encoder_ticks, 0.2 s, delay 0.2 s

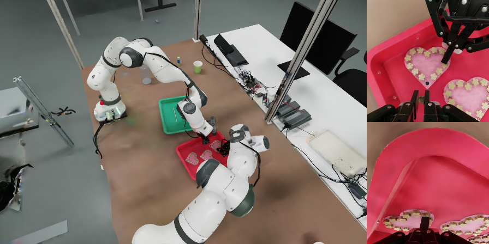R joints 15 54 16 -85 33 125 58, 525 -78 23, -38 52 -76, -80 -60 0, 0. L joints -35 40 -16 -103 47 153 -61, 478 -9 55, 33 -13 -93, -41 -91 -2, 12. Camera 48 -609 1196, 24 56 -79, 92 -40 0
2224,2658,2232,1078,2423,3472,2706,0,1645,2500,1862,874,2582,3793,1353,12

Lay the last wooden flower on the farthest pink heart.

2224,2659,2230,1073,2423,3477,2705,0,1630,2571,1886,937,2607,3825,1344,0
